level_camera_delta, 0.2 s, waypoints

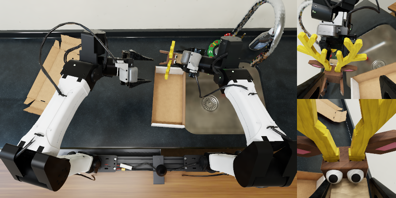R 107 553 312, -83 37 42, 15 -57 81, 42. L -6 488 235, 97 25 2, -14 59 -80, 68. Camera 780, -1 96 26, 100 1 0

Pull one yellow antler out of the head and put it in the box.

R500500500500500500493 L524507501499501500501
